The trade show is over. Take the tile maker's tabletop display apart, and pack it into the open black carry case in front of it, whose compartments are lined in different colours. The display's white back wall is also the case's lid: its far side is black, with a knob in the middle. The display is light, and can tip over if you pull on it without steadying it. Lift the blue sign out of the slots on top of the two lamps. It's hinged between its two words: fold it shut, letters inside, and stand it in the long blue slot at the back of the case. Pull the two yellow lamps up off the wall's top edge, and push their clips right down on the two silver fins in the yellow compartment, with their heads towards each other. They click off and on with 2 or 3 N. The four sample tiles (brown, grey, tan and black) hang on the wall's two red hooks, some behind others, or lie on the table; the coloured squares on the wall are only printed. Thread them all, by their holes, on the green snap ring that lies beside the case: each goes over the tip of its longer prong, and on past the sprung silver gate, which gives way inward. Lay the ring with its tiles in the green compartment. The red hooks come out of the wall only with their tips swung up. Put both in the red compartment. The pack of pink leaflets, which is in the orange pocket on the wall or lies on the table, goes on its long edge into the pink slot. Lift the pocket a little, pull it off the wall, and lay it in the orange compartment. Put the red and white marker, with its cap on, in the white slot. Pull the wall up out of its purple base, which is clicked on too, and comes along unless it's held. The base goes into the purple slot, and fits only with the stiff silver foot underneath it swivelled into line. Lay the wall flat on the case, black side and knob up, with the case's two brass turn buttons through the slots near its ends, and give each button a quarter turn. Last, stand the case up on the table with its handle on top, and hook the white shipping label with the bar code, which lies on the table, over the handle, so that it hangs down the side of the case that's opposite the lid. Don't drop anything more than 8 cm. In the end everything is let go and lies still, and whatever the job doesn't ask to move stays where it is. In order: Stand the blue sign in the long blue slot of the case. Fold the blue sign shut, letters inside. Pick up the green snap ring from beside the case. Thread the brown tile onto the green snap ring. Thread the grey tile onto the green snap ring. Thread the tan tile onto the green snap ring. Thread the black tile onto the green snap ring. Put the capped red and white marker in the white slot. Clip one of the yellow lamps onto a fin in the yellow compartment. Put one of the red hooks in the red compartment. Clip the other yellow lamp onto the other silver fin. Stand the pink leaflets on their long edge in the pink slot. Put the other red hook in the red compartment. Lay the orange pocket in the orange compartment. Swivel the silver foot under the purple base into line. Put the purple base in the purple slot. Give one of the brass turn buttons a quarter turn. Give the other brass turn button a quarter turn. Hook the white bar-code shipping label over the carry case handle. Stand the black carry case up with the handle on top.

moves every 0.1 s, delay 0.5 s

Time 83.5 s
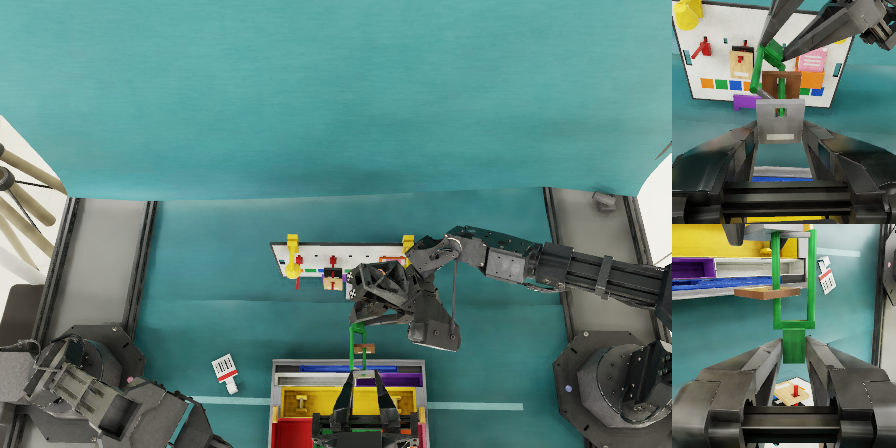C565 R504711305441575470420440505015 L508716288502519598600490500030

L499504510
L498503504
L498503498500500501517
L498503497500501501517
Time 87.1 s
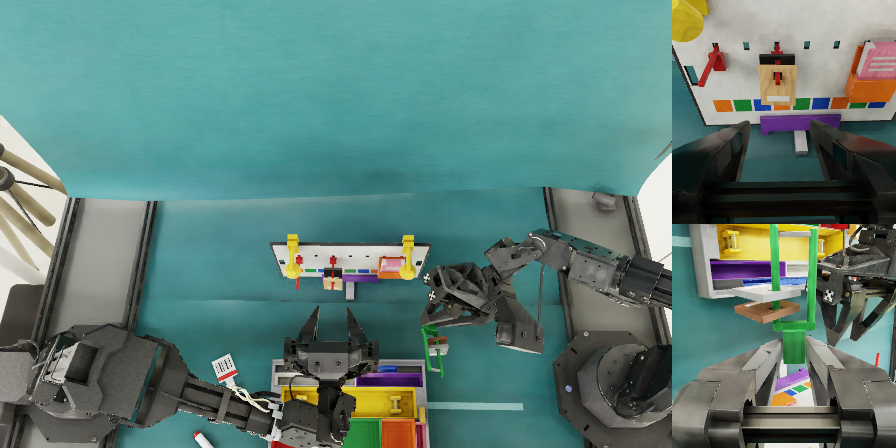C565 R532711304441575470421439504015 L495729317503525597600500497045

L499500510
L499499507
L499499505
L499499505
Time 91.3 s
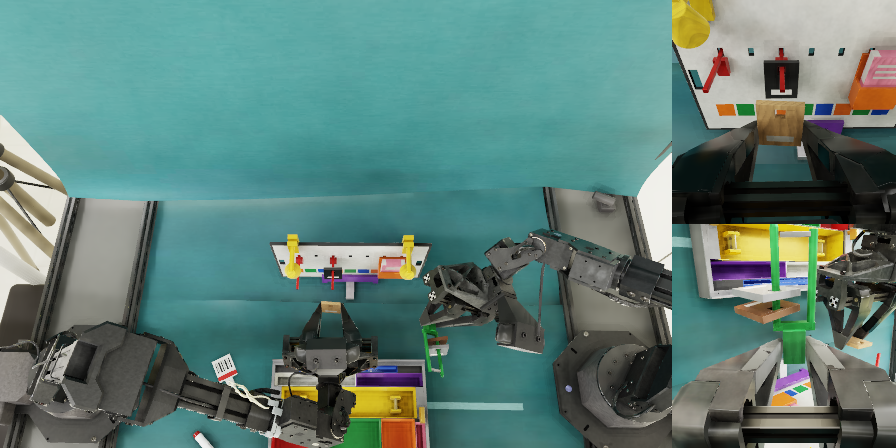C565 R532711304441575470421439504015 L495726314502525597600497498029

R457489501 L512494458502500499490
R456495500 L512494458502500499490
R460504501 L512494459502500499490
R467511501 L511495463501500499490
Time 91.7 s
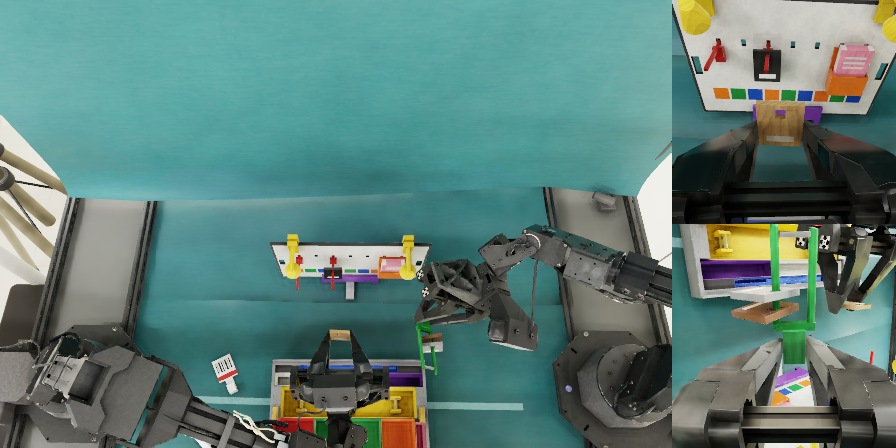C565 R527707304442575470420440505015 L499722301502523597600495499029

R473512501502500501490 L510496468
R477509500 L509497474501500499490
R480506500 L508498479
R487501500 L505500490
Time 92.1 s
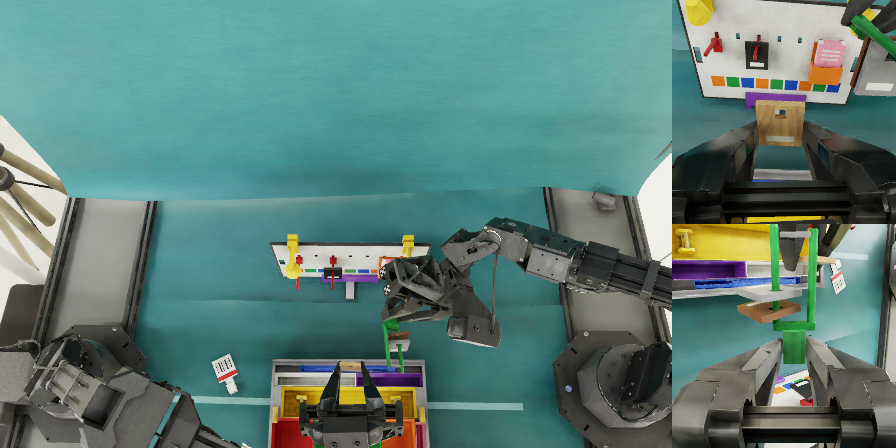C565 R513706304443576469419441503015 L503718288501521598600492500029

R492497500 L503502499
R494494500 L503502504
R495494499 L503503506
R495493499 L502502508
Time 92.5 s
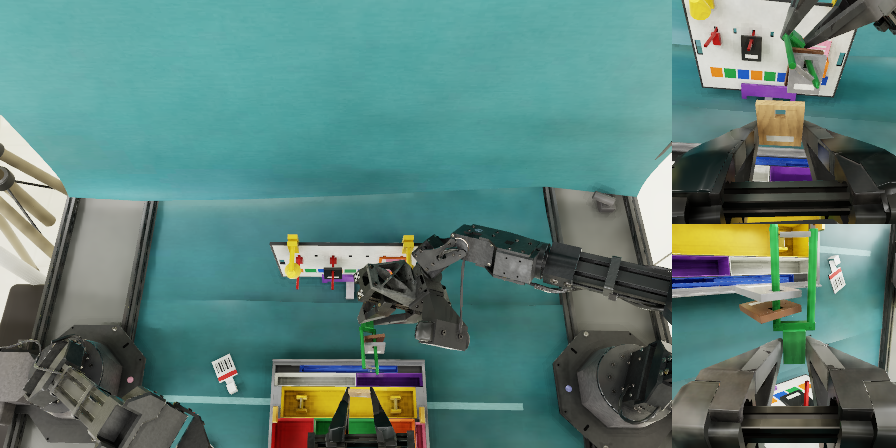C565 R507712305444577470419442503015 L506716279501521598600491501029

R495493499 L502501509
R497495499 L501499508
R498497499 L501497505
R499498500 L501496502
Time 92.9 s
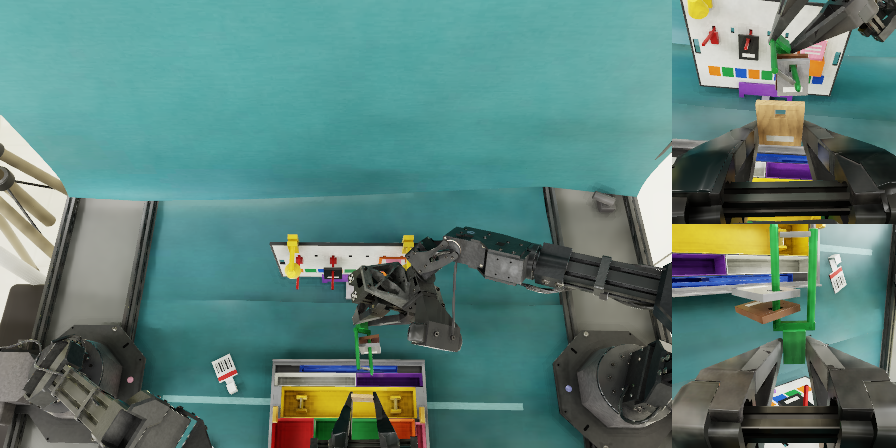C565 R506713305444577471419442503015 L507716279501521598600491501029

L501495500
L501495500
L501495500
L501496500
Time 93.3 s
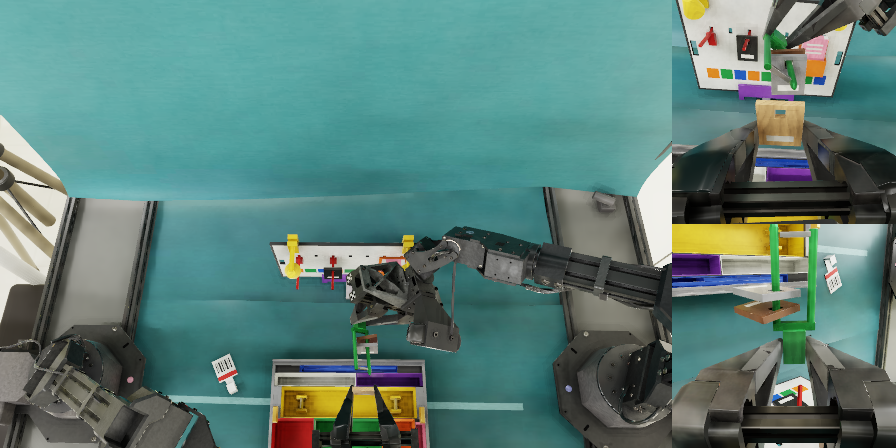C565 R505712305443577471419441503015 L507718282501520598600493501029

L500497500
hold
hold
hold
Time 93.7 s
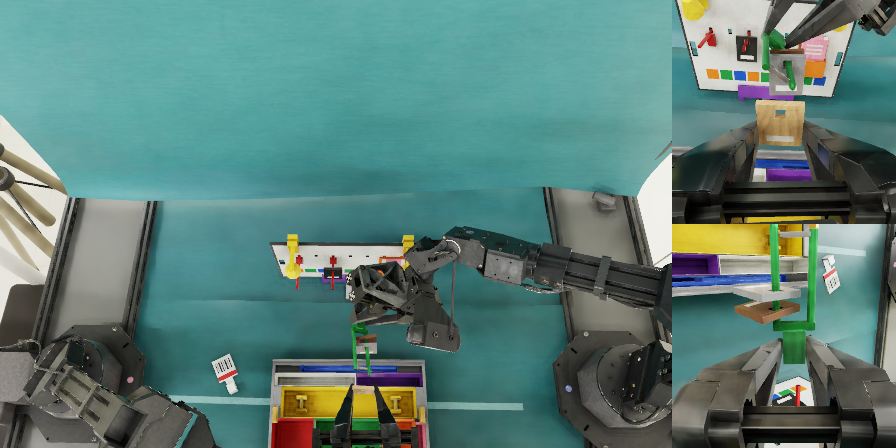C565 R505712305443577471420441502015 L507717282501520598600492500029

hold
L503501501
L506501502
L507502503
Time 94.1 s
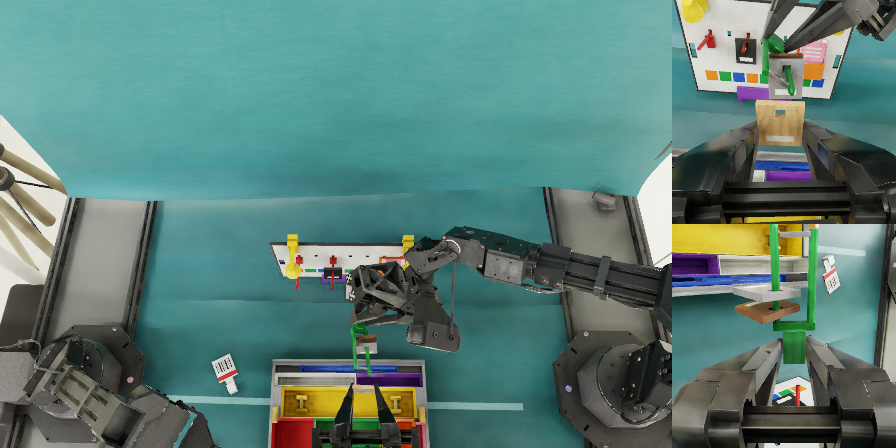C565 R505712305443576471420441502015 L507716282502520598600491500029

L506504503
L504506502
L503508500
L502508499
L502508499
L502509500
L501506500
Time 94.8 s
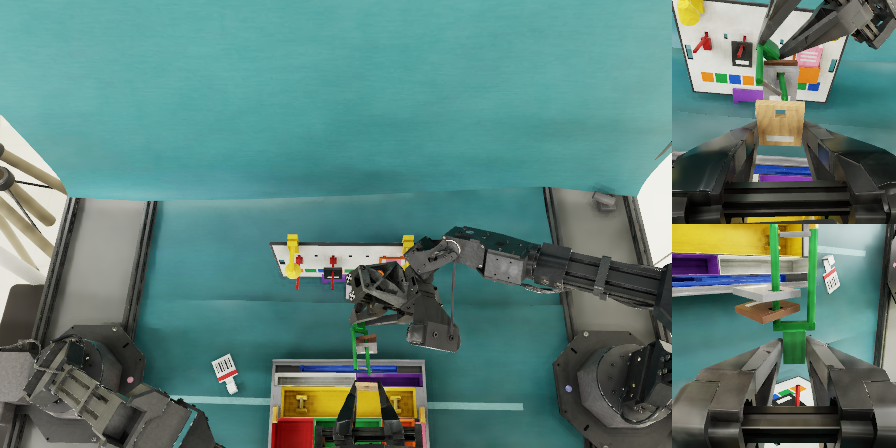C565 R505712305443576471420441502015 L509715283502521598599489500029

L501504500
hold
hold
hold
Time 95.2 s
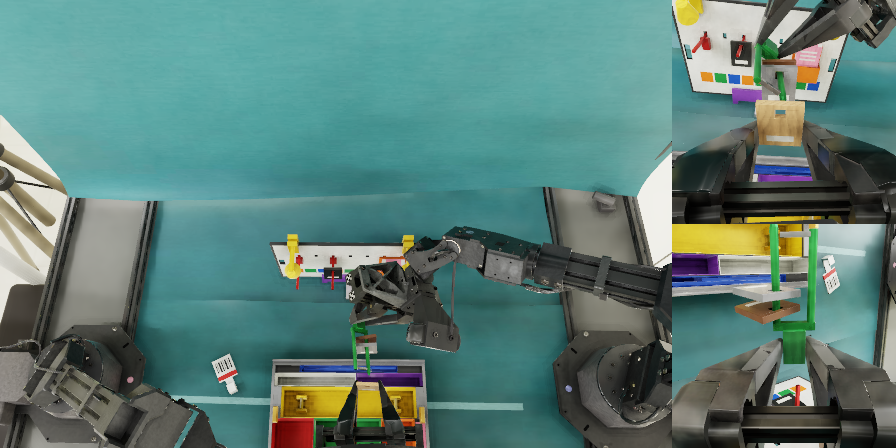C565 R505712305443576471420441502015 L509716283502520598600490500029

hold
hold
L500500503
L499499507500498500490
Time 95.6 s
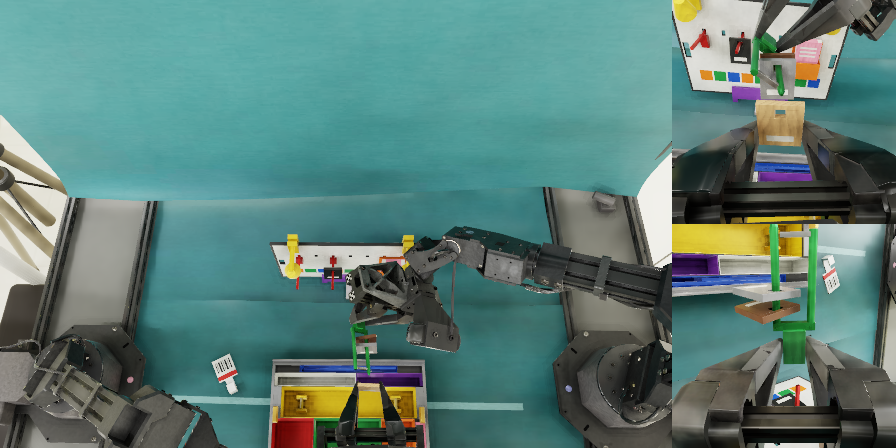C565 R505712305443576471420441503015 L509717283502520598600491500029

L499499507
L499499507
L499498507500498500490
L499498505
L499498507500498500490
L499498508
L499498508
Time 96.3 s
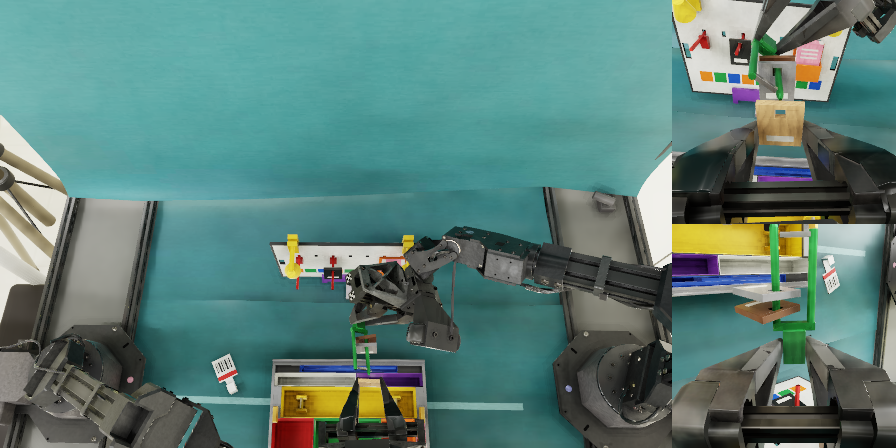C565 R505712305443576471420441503015 L510717285500520598600491502029

L499498508
L499498508
L499498507
L499498507
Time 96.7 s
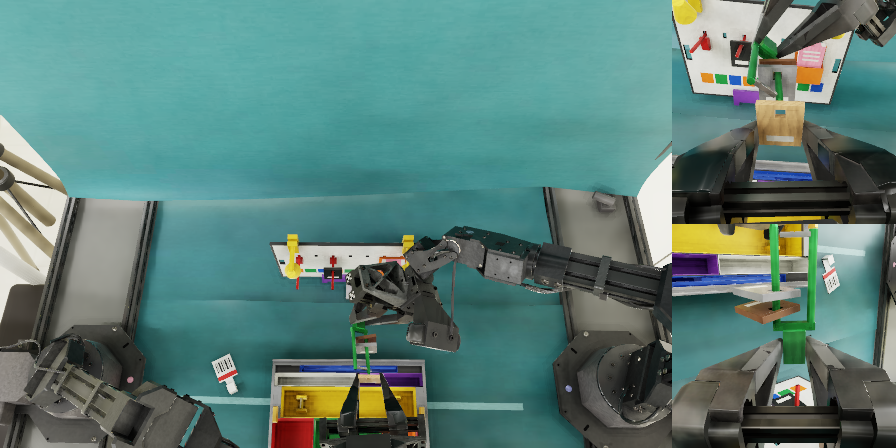C565 R505712305442576471420440503015 L510717287499520598600491502029

L499498507
R499500498 L499498506
R499500497 L499497505
R500500497 L499497504
R500500497 L500498504
R500501497 L500498503
R500501498 L500498503
R500500498 L500498499
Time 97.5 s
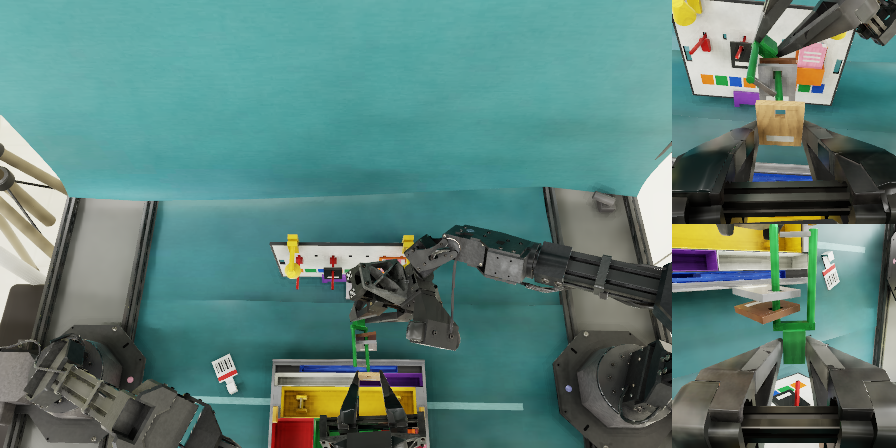C565 R504712306442576472420440503015 L509717287499520598600492502029

R500500498 L500498495
R500501497 L500499492500501500490
R501502498 L500499493
R501501498 L501500490
R501501498 L500500487501503500490
R501501498 L500500485501503500490
R501502498 L501500483501504500490
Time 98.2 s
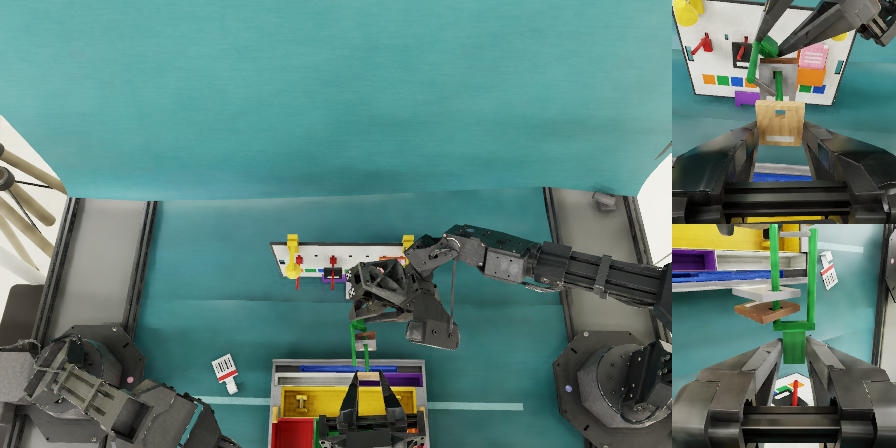C565 R504711306442576472420440503015 L509717287498520598600491503029

L501500484500504500490
L500500486500503499490
L500500487
L500500487
R501501502 L500500487
L500500487
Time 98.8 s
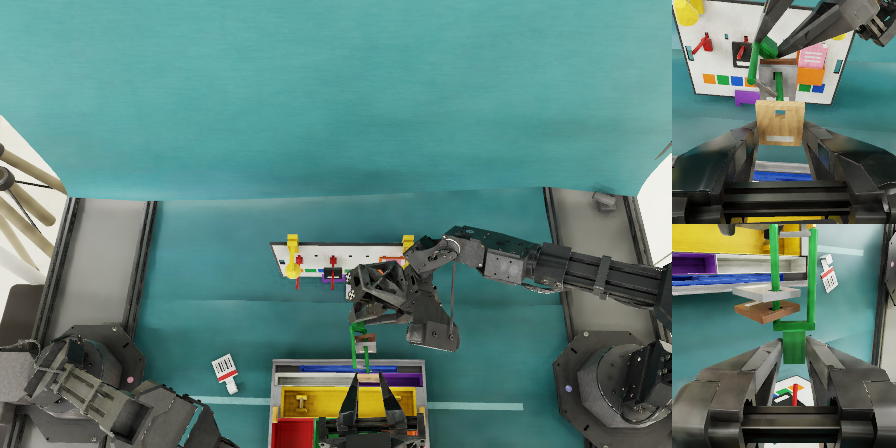C565 R504711305442576471420440502015 L509717286499520598600492503029

R500500502 L500500488
R500500503 L501500489
R500500503 L500500492
R500500504 L500500496
R500500503
R500500502
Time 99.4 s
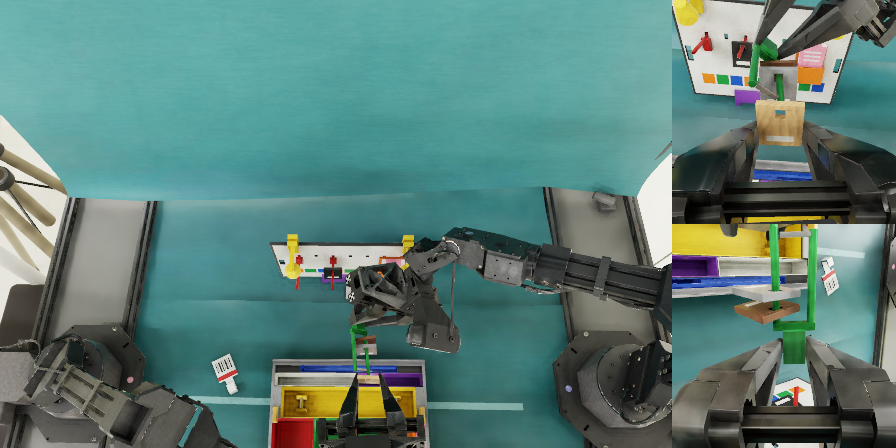C565 R504712304443576470420440502015 L509717285500520598600492502029

R500500502
R500500502
R500499502
hold
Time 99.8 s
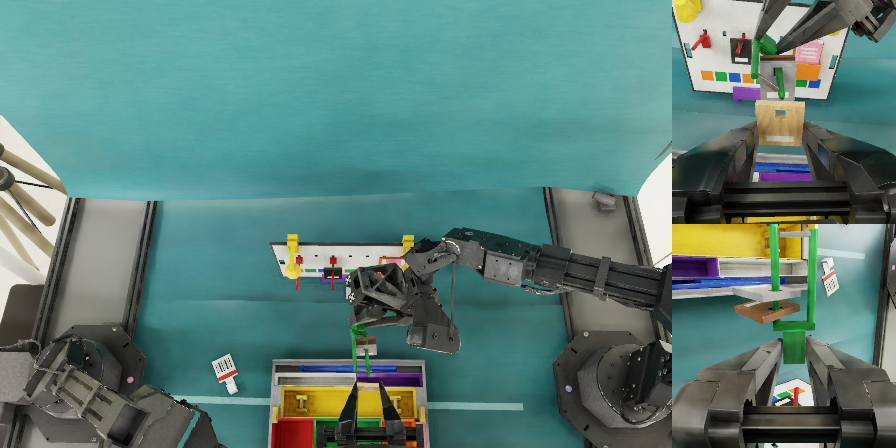C565 R504712304443576470420440502015 L509717283502520598600491500029

R500500502
hold
hold
hold
hold
L500499501
L501497502
L500497502
L500497502
L500498502
L500498502
L500498502
L500498502
L500498502
L500498501
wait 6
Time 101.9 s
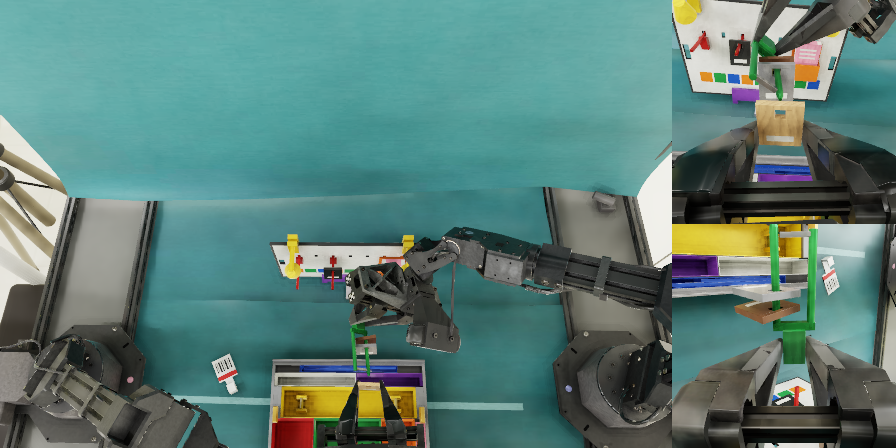C565 R504712304443576471420441502015 L509716283502520598600491500029

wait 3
L500501503
L500500506500498500490
L500500506
L500500506
L500499506500498500490
L500500504
L500500505
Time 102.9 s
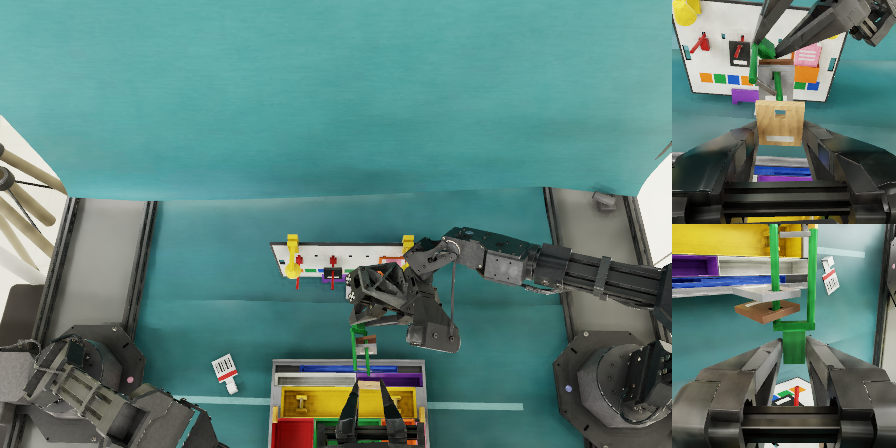C565 R504712304443576471420441502015 L509716284501520598600491501029

L500499508500498500490
L500500507
L500500506
L500499504
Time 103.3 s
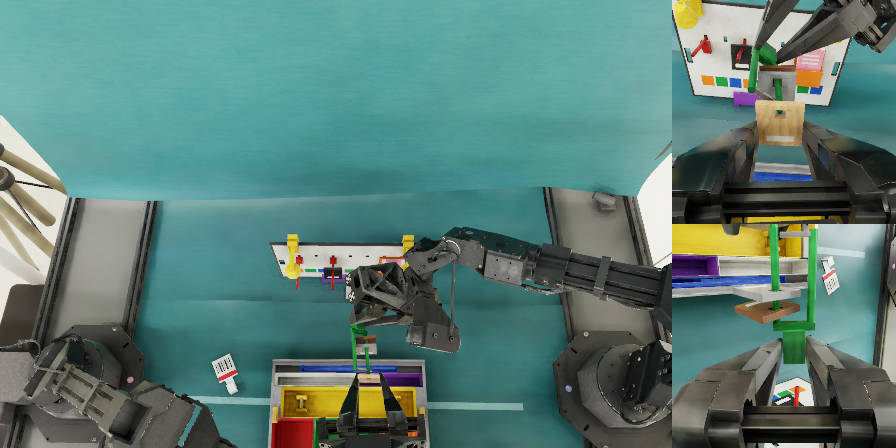C565 R504712305443576471420441502015 L509715286499520598600491502029

L500500504
L500499504
L500500503
L500499503
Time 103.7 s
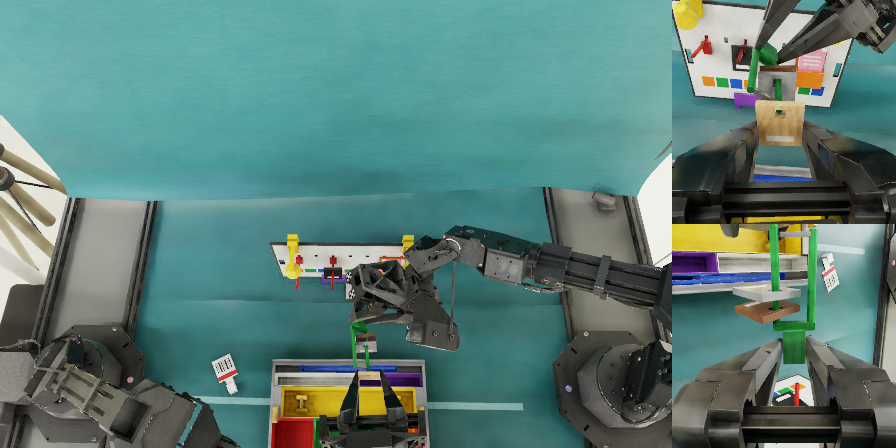C565 R504712305442576471420440503015 L509716287499520598600491503029

L500499503
L500500502
L500500503
L500500503
hold
L500499497500501500490
L500499493
L500500491500502500490
L500500491
L500501488501503500490
L500500485501504500490
L500500483501504500490
L500500482500504500490
R501500503 L500500484500504500490
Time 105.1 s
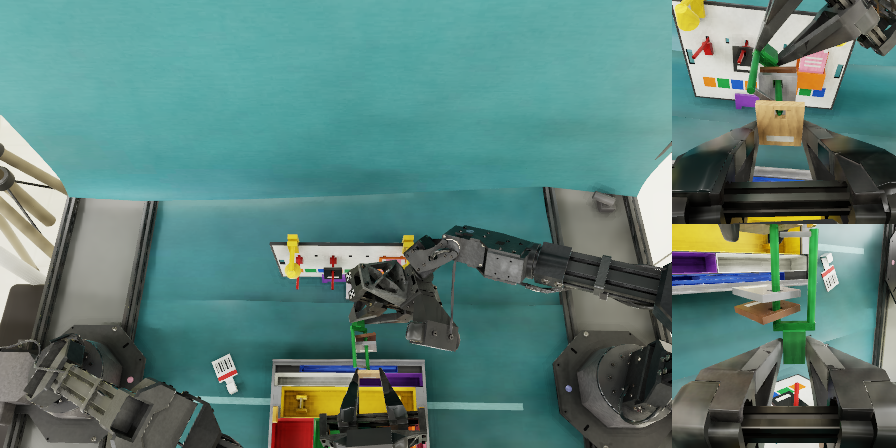C565 R504712305442576471420440503015 L509715288498521598600491504029

R501501504 L499501486501504500490
R501500504 L499501486501503500490
R501500503 L500501486501503500490
R501500503 L499501486501504500490
R500500502 L500501486500504500490
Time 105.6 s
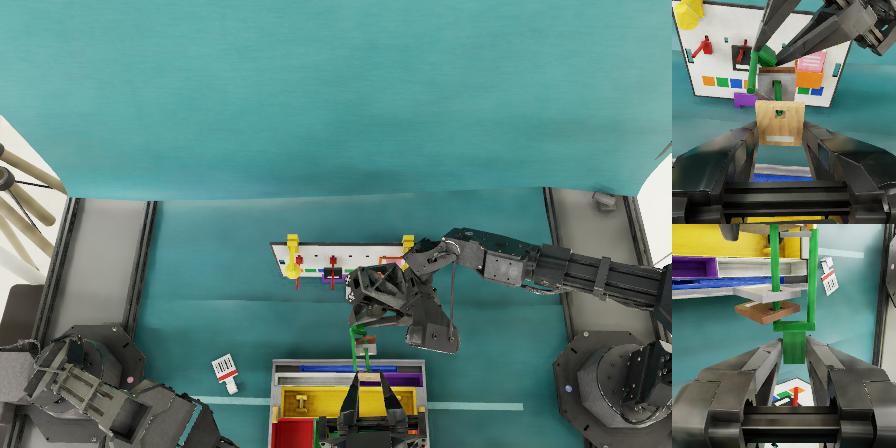C565 R504712304442576470420440502015 L509715286499520598600491503029

R500500502 L499502488500503501490
R500500502 L500502492
R500500502 L500502497
R500500502
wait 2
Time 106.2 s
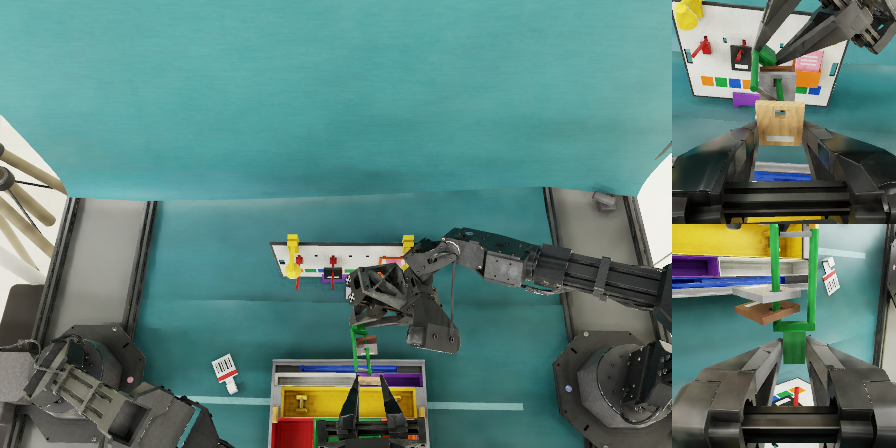C565 R504712304443577471420441502015 L509715284501520598600491501029

hold
hold
hold
hold
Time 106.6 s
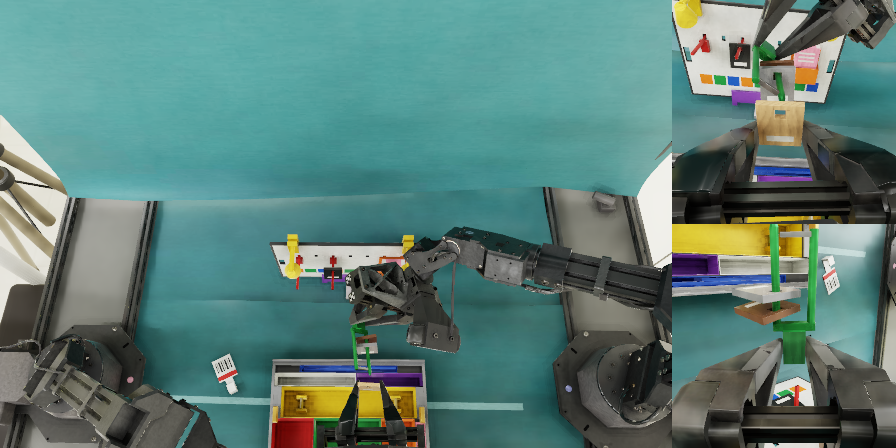C565 R504712304443577471420441502015 L509715283502520598600491500029

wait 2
L500501504
L500502508
L501502508
L500500507
L499499506
L499499504
L499498504
L499498507
L500497509500498499490
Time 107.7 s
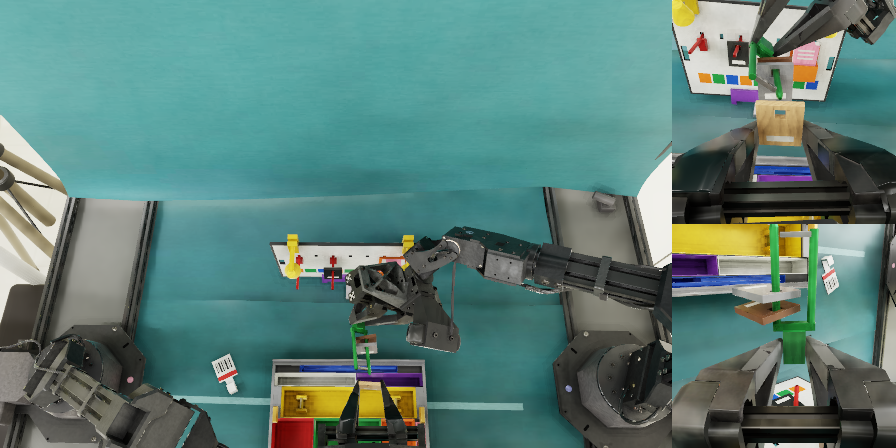C565 R504712304443576471420440502015 L510716284502520598600491499029

L500496510
L500495509
L500496508500498499490
L500495509
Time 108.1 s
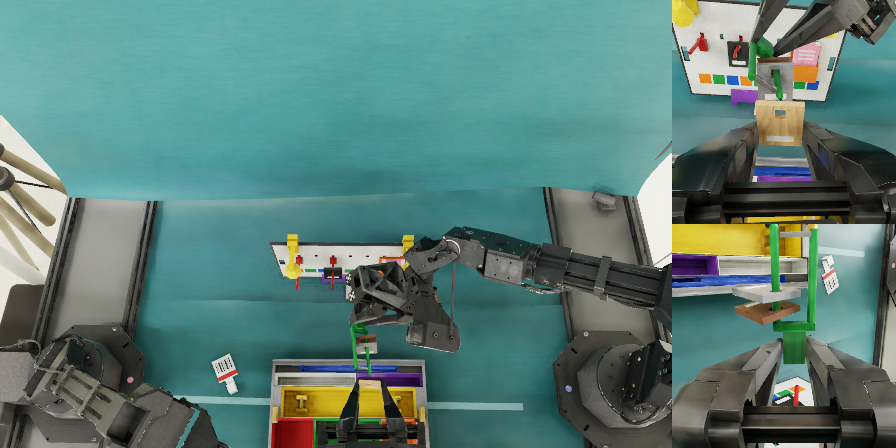C565 R504712304442576471420440502015 L510716284502520598600492499029

L500495508
L500495508
R499500498 L500496507
L500495507
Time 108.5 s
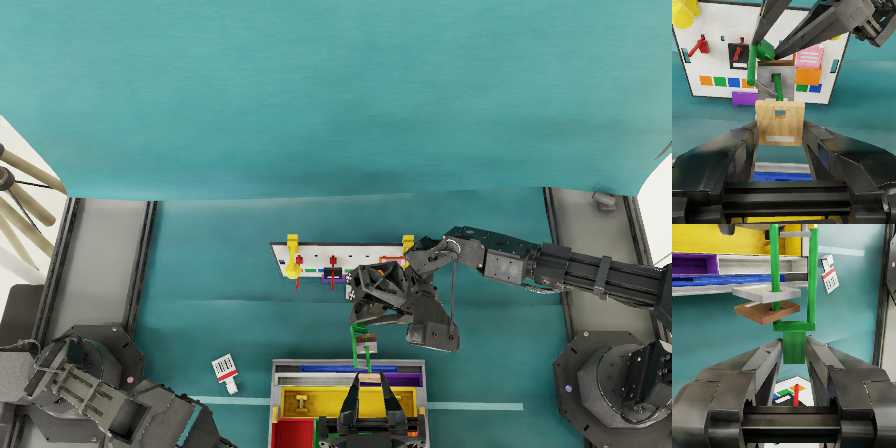C565 R504712305442576471420440503015 L510716286501520598600492501029

L500495507
L500495507
L500496506
L500498501
L500499498
L500499498
L500499498
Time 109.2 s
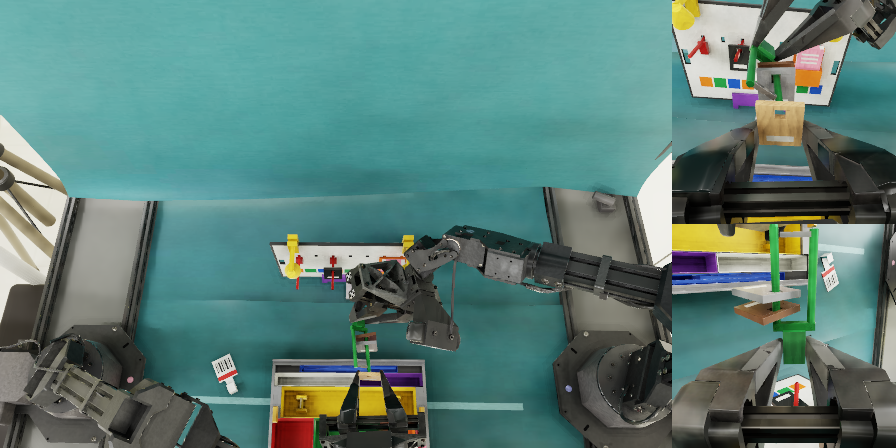C565 R504712305442576471420440503015 L510716288500520598600492502029

hold
hold
hold
hold
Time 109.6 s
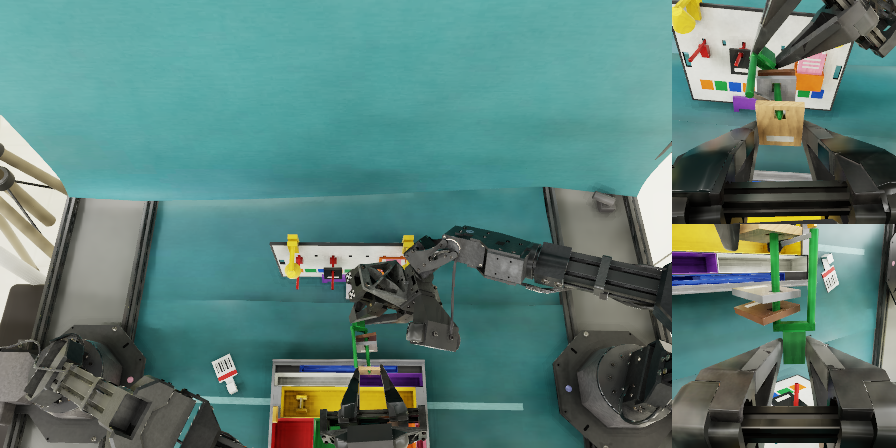C565 R504711305442576471420440503015 L510715289499520598600492503029

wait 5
L500499496
L499500492500501500490
L499500490500502500490
L500500491
R501500502 L500500490
R500500502 L500500490500502500490
R500500502 L501500488500503500490
R500499502 L501501488500503500490
R500499502 L501502491
L501503495
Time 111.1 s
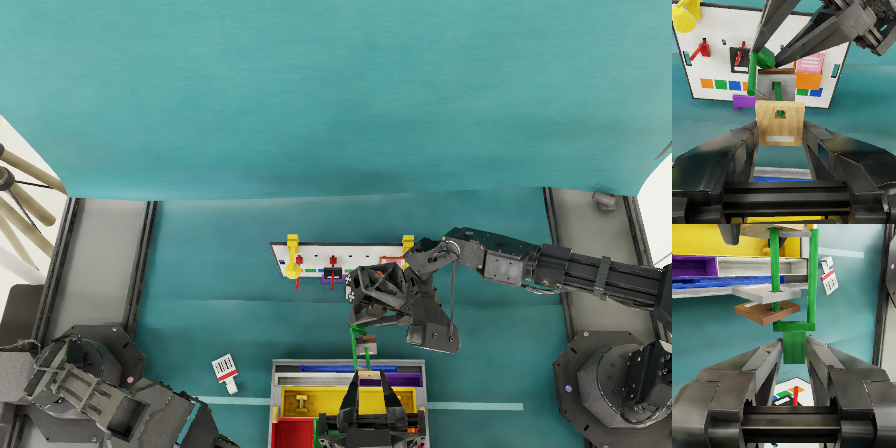C565 R504711304442576471420440502015 L509715287500520598600491502029

L501502497
L501503497
L501503497
L501503497
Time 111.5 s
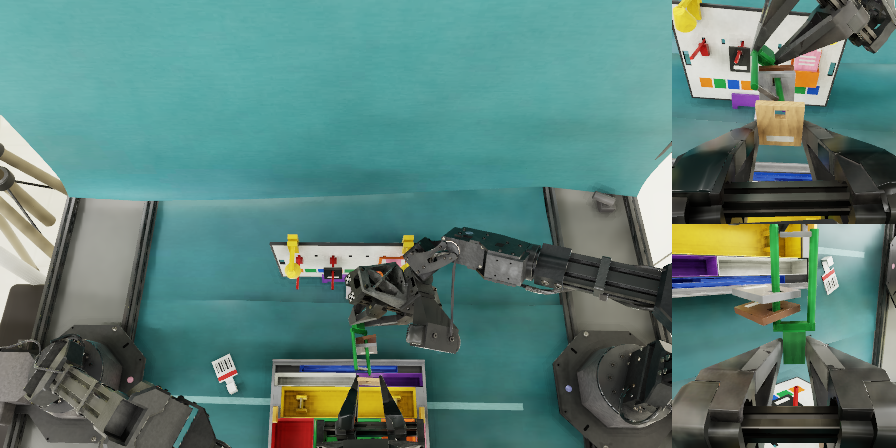C565 R504712304443576471420440502015 L509714284502519598600491499029

L500503497
L501503497
L500503499
L500503500
L500504500
L500503500
L500502500
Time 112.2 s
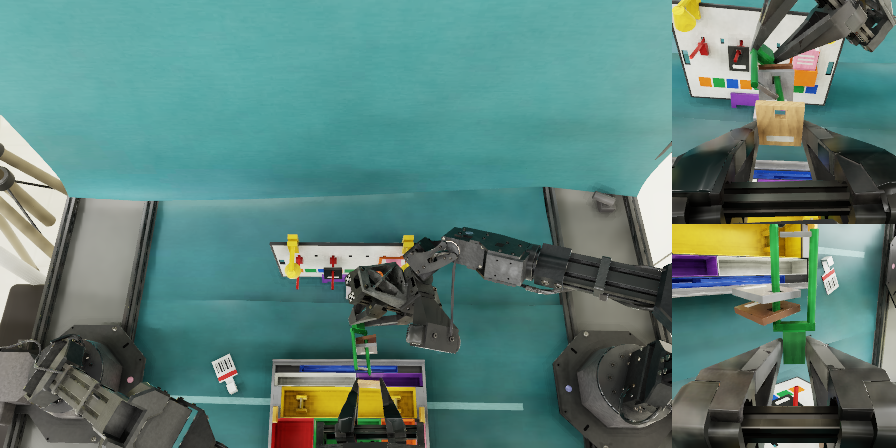C565 R504712304443576471420440502015 L509714283503520598600491499029

L500502500
L500502500
L500502500
L500502500
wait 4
L500500503
L500500506
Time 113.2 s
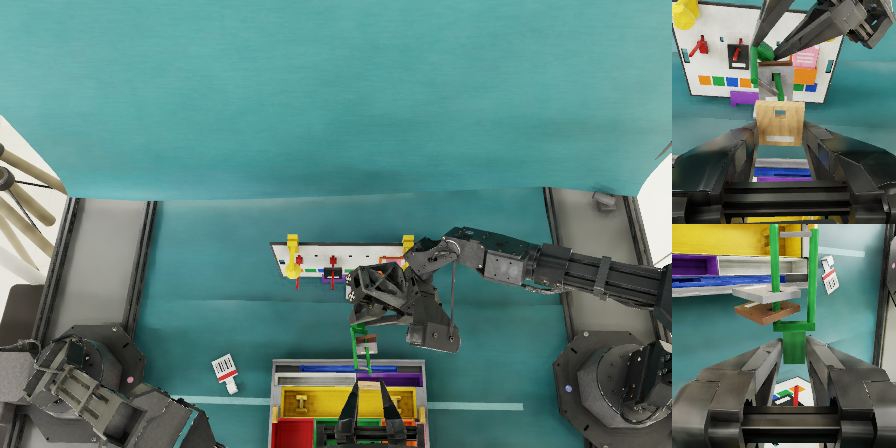C565 R504712304443576471420440502015 L509715283503520598600491499029

L500500506
L500499505
L500498505
L500498505
L499498508
L499497510500498500490
L500497511
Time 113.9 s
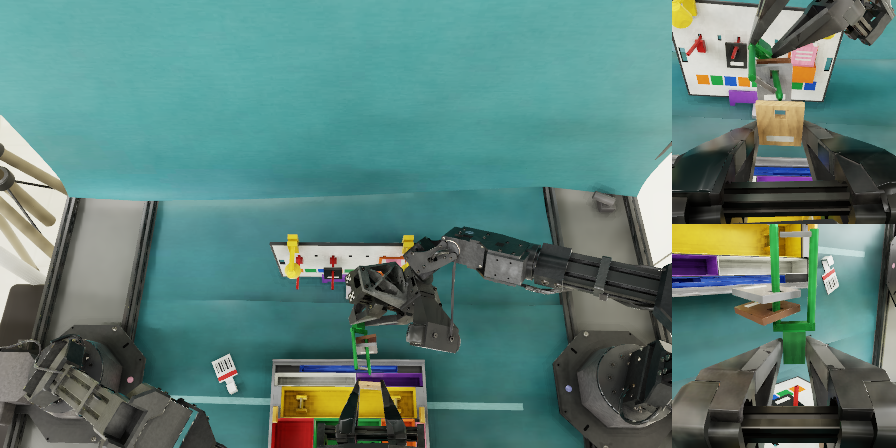C565 R504712304443576471420440502015 L510715283504520598600491498029

L500496512500497499490
L500496512500497499490
L499496511
L499495508
L499495506
